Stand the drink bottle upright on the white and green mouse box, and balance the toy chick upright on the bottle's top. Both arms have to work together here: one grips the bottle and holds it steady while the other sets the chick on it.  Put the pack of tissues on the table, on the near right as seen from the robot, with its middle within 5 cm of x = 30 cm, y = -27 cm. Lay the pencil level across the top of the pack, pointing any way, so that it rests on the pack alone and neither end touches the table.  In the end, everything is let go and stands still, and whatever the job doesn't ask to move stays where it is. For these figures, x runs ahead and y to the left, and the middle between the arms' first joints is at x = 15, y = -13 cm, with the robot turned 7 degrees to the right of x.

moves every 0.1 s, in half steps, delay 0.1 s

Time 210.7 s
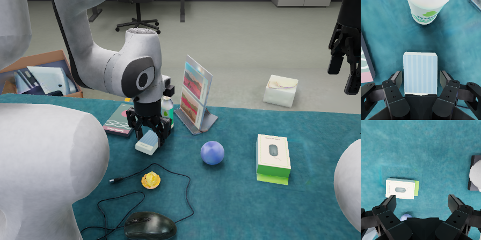C537 R579571374501600494490495401085e567483260 L477642414500600500590500457054e453488353

L500500500500500500460
L500500500500500500460
L500500500500500500460
L500500500500500500460
hold
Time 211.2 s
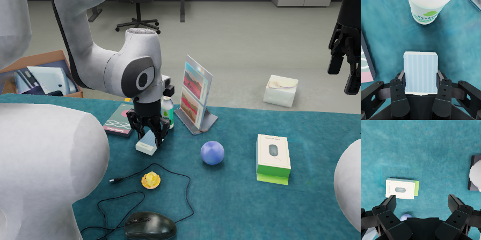C537 R579571374501600494490495401085e567483260 L477642414500600500590500457046e453487351

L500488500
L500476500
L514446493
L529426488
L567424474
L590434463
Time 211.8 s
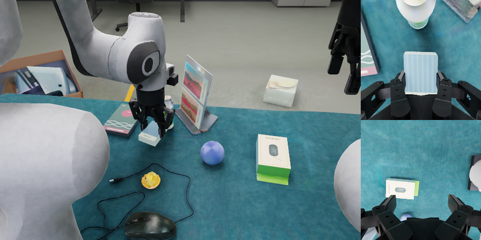C537 R579571374501600494490495401085e567483260 L483629413500600501590501457046e454482341

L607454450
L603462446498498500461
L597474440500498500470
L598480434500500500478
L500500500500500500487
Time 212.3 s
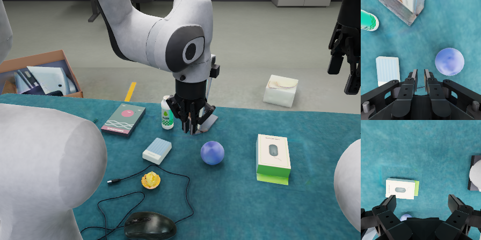C537 R579571374501600494490495401085e567483260 L511620398500600501590500457003e459479330

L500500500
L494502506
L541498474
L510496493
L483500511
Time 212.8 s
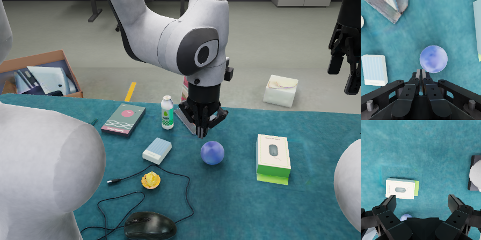C537 R579571374501600494490495401085e567483260 L512620397500600501591500458002e460478329

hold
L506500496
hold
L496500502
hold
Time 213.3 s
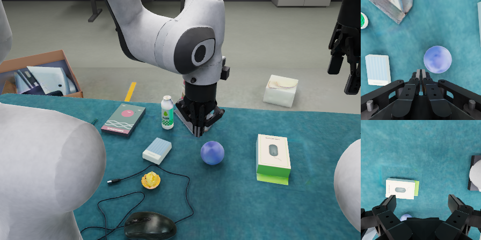C537 R579571374501600494490495401085e567483260 L511620397500600501591500458002e459478329

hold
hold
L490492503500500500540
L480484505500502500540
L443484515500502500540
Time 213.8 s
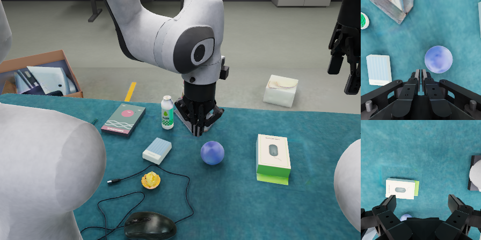C537 R579571374501600494490495401085e567483260 L509619398500600501590500457014e458478328

L415492521500502500540
L393522526500502500540
L395542526500502500540
L427560518500502500536
L455564517500502498527
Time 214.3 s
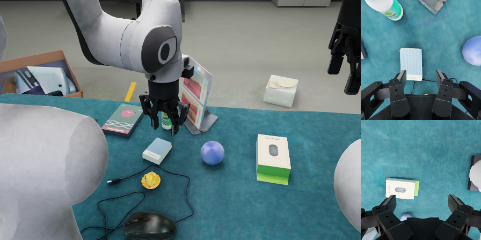C537 R579571374501600494490495401085e567483260 L485625404499600500590501456058e455478330

L488548507502502498518
L494532504502500500509
L500510502
hold
hold
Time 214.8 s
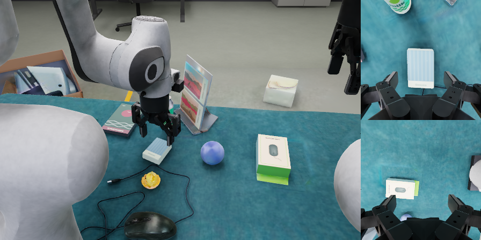C537 R579571374501600494490495401085e567483260 L483633405500600500589500455076e454481340

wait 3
L500512502
L498526502
L498542502500498500500
L500548502
L502534502
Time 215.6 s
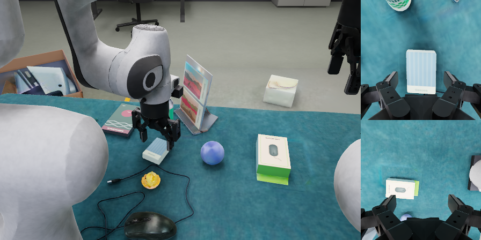C537 R579571374501600494490495401085e567483260 L483640405500600500590500456076e455484345

L502520502
L498504502500500500460
L498500500500500500460
L500500500500500500460
L500500500500500500460
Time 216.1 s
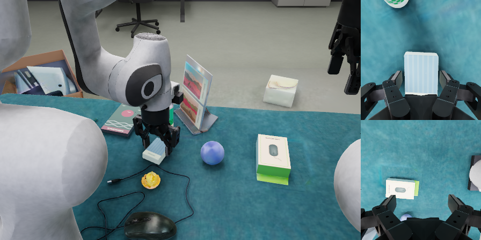C537 R579571374501600494490495401085e567483260 L483642405500600501590500456054e456486349

L500500500500500500460
L500500500500500500460
L500500500500500500460
L500500500500500500460
L500486500
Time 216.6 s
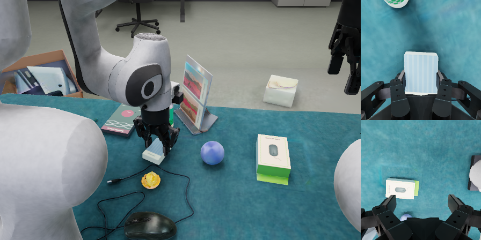C537 R579571374501600494490495401085e567483260 L483642405500600501590500456046e456485347

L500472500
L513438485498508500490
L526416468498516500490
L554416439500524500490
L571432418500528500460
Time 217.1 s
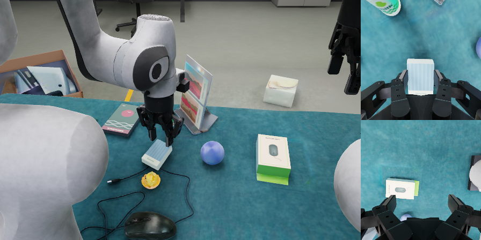C537 R579571374501600494490495401085e567483260 L489627400499600501584501446034e456480333

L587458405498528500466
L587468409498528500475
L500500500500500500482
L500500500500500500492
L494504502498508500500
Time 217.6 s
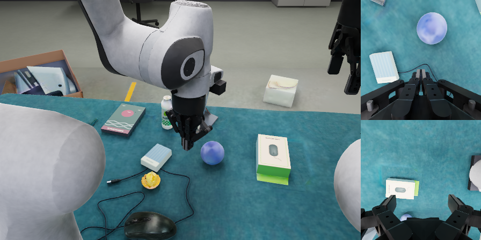C537 R579571374501600494490495401085e567483260 L499621388499600501575501434002e457476316

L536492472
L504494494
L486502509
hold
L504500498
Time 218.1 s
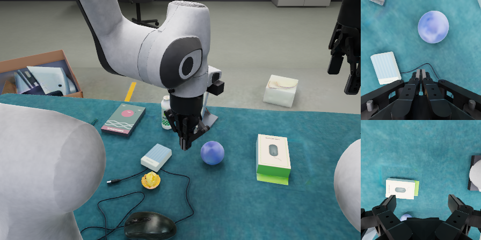C537 R579571374501600494490495401085e567483260 L503621385500600500573500432002e457476317

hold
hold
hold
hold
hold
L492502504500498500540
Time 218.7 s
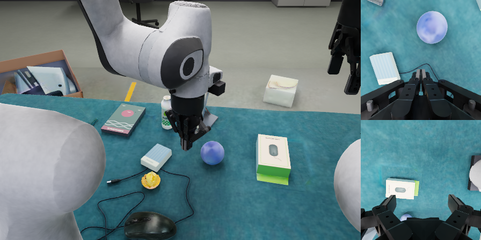C537 R579571374501600494490495401085e567483260 L503621385499600500574500432002e457476317

L485506511502496500540
L463516524502492500540
L450526531500488500540
L438534542500482500540
L437538546500480500540
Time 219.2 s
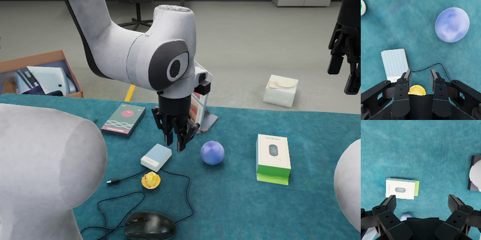C537 R579571374501600494490495401085e567483260 L493625391499600501580501440040e456477323

L446536537500484500536
L460532530500488500527
L481522517500492500518
L492518508500496500509
L498510504
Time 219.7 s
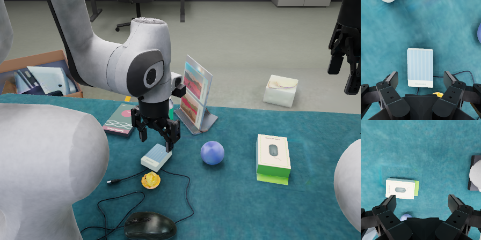C537 R579571374501600494490495401085e567483260 L483632398499600500586501449076e455479334

L500504502
hold
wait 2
L502506500
L502514498
L502532498
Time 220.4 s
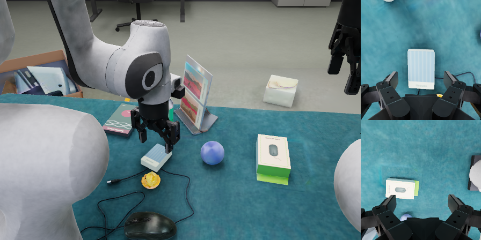C537 R579571374501600494490495401085e567483260 L483634398499600500586501449076e455481337

L500542500
L500540502
L502530504
L502516502
L500512502
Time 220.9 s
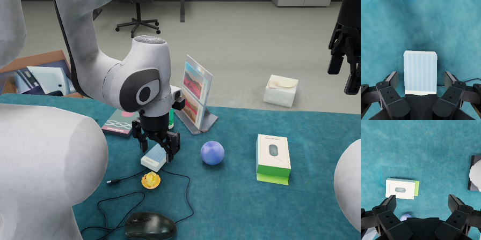C537 R579571374501600494490495401085e567483260 L483642397499600500586501449076e455484345

L498504502500500500460
L500502502500500500460
L502500500500500500460
L502500500500500500460
L500500500500500500460
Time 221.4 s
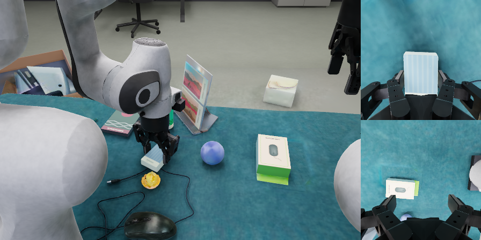C537 R579571374501600494490495401085e567483260 L483643398499600501586501449046e456485347

L500502500500500500460
L500502500500500500460
L500500500500500500460
L500496500
L500492500
L500486500
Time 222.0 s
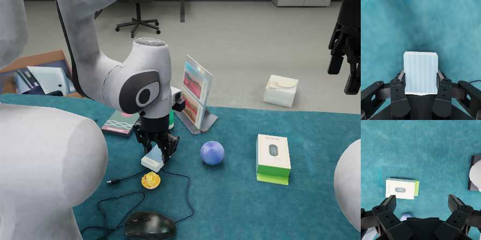C537 R579571374501600494490495401085e567483260 L483642398499600501586501449046e456484346

L498482498
L498488498
L498496498
hold
hold
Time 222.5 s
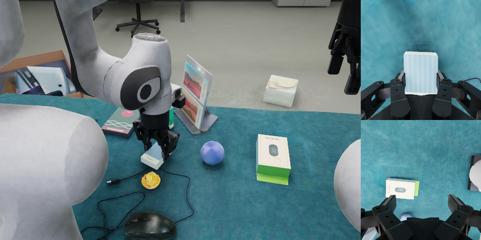C537 R579571374501600494490495401085e567483260 L483640398499600501586501449046e455483344

hold
hold
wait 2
L500494500
L500488500
L506474494500502500490
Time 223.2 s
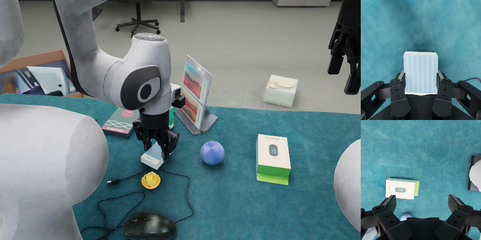C537 R579571374501600494490495401085e567483260 L483639398500600501586501449046e455482342

L511466487500506500490
L528466472500510500490
L540472462500512500490
L549480453500516500490
L549482453500518500490
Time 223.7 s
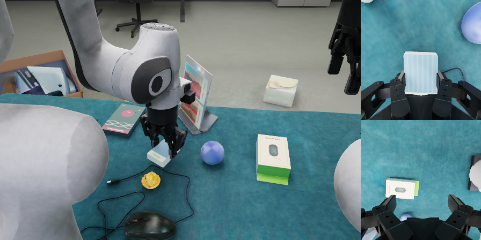C537 R579571374501600494490495401085e567483260 L491632390500600501580501440046e457479332

L536488464500512500490
L538490464500512500490
L544492459500518500490
L546492459500516500490
L542494459500514500490
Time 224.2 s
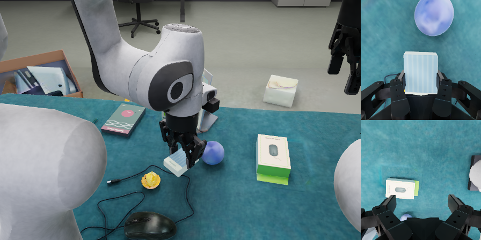C537 R579571374501600494490495401085e567483260 L503630379500600501570500429046e459478325

L542496459500516500490
L542496459500516500490
L544496459500516500490
L544498459500518502490
L542500463500514500490
